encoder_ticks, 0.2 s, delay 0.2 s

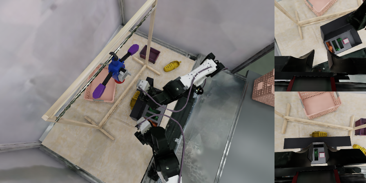R joints 60 96 92 -52 40 44, 277 -5 219, 77 4 -64, 5 -100 0, 40. L joints -46 52 63 -55 -19 -17, 193 170 234, 72 -27 -64, -35 -94 0, 50. Camera 206 209 1007, 14 -27 -95, -89 -46 0
2729,3142,3089,1457,2504,2552,40,1530,2637,2769,1418,1833,1858,50

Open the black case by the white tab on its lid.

2715,3150,3090,1472,2498,2536,36,1530,2637,2768,1418,1833,1858,50
